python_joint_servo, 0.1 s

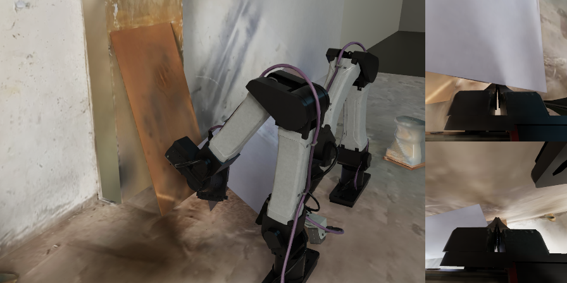R joints 85 103 57 -32 22 -95, 127 99 36, 39 16 -91, 1 98 17, 0. L joints -6 85 32 -5 56 51, 263 76 60, 21 -85 -48, -97 -25 2, 0. Camera -260 922 631, 50 -78 -39, -84 -54 -1
right.servo_j([1.479, 1.790, 0.986, -0.562, 0.383, -1.654])
right.gripper.move(0.000)
left.servo_j([-0.112, 1.483, 0.566, -0.089, 0.969, 0.892])
left.gripper.move(0.000)

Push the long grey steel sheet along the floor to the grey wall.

right.servo_j([1.478, 1.805, 0.947, -0.521, 0.388, -1.659])
left.servo_j([-0.109, 1.486, 0.592, -0.104, 0.949, 0.885])
